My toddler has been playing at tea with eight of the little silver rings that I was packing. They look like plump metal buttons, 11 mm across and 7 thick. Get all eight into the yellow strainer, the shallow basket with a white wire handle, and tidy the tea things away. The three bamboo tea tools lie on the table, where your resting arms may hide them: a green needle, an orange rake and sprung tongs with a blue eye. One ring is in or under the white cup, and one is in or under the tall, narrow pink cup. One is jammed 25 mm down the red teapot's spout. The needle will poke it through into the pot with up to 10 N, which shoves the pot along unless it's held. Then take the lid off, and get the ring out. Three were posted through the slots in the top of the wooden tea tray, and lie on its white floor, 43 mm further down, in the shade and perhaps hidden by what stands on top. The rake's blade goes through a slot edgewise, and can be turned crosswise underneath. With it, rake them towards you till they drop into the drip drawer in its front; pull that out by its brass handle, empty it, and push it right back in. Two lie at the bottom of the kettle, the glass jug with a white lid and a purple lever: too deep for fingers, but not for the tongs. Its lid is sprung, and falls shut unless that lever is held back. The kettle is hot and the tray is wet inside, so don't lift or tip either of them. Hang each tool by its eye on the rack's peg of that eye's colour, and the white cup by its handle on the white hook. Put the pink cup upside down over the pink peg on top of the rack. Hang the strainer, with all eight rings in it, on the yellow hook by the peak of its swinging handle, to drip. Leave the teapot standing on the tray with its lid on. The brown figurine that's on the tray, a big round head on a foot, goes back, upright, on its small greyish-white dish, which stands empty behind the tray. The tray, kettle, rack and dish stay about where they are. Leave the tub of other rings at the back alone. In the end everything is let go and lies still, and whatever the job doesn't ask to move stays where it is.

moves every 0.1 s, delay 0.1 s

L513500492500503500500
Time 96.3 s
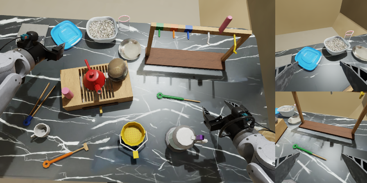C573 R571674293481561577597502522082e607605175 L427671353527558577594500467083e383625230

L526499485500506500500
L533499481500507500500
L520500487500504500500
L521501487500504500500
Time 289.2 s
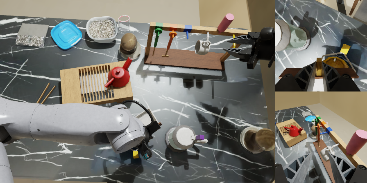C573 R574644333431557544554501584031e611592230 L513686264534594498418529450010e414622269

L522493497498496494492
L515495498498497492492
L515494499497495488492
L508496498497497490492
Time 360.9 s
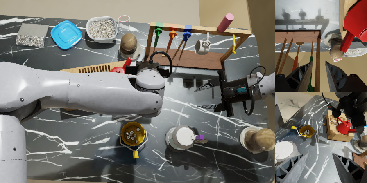C573 R551665294422563499483480597047e607578232 L511671334508569572401500510025e433604280

R483509486502487496500 L463492497e467484491
R484510485502487496500 L462491497e467482489
R484509486502488496500 L463491497
R484510486502488496500 L463492496
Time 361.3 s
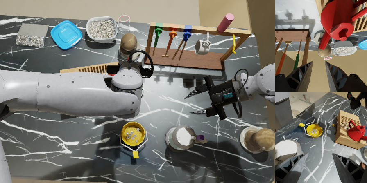C573 R545668289427567489467479592047e605577237 L499668333508569572401500510025e421599278

R484510486502487496500 L463492496
R484510486502487496500 L463491497
R484510486502487496500 L462491496
R484510485502487496500e492501511 L462492496
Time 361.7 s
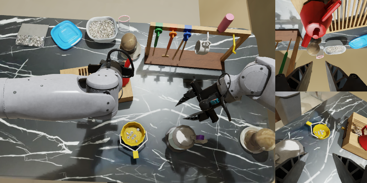C573 R539672285434572480451478584047e601575242 L485665332508569572401500511025e408596271

R484509486503488496500e492501511 L463492496
R484509486503488496500 L463492496
R484510486502487496500 L462491496
R485510486502487496500 L462492496
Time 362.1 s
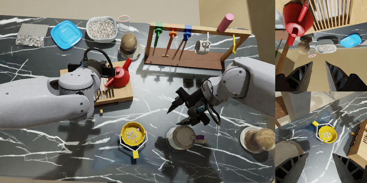C573 R532676279444577471433478571047e597575248 L469661331508569572401500511025e394593260

R482512483503485494500 L477495498
R479514481503483494500 L491499499
R477514479503481494500
R477515479504481493500
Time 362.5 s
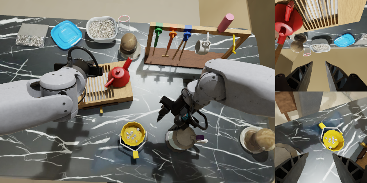C573 R525681273457583464418482554047e589574256 L461659330507569572401500510025e388592253

R477514479504481494500
R477514479503481494500
R477515479503481493500
R478515479504480493500
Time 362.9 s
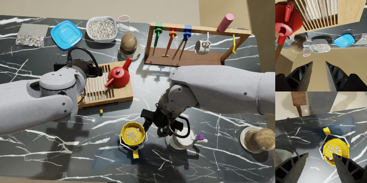C573 R515687266475588460406487530047e577574265 L461659330507569572400500510025e388592253

R487509486502488496500
R489508487501490497500
R488509488502489496500
R486509487502488496500
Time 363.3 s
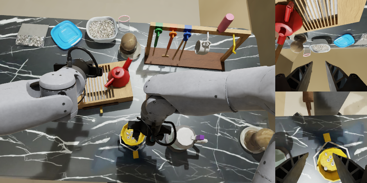C573 R509691261489591459401493512047e566575271 L461659330507569572400500510025e388592253

R492506493502493498500
R494505495502494498500
R494505494501494498500
R493505494501494498500
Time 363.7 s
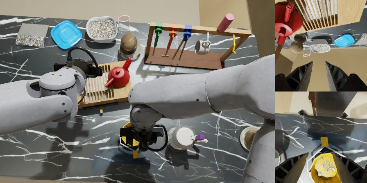C573 R505693258496592461400496501047e558576273 L461659330507569572400500510025e388592253

R495504496501495498500
R496503497501496498500
R497503497501497499500
R497503497501497499500
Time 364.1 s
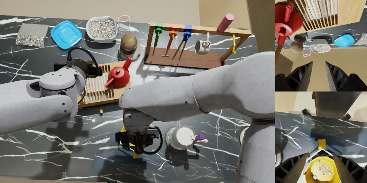C573 R503695256501592461400498494047e553577274 L461659330507569572400500510025e388592253

R497502497501497499500
R497502498501497499500
R498502499
hold
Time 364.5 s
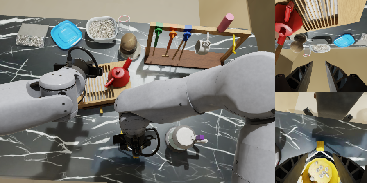C573 R501696255503593462400499491047e551578275 L461659330507569572400500510025e388592253

hold
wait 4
R502508496
R503515492500499499500
R503512491
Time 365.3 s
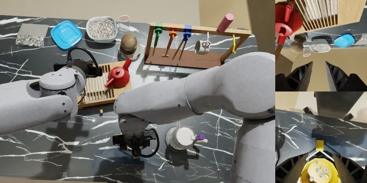C573 R502698255504593463400500490047e550579275 L461659330507569572400500510025e388592253

R502511493
R502512495
R502512494
R501507496
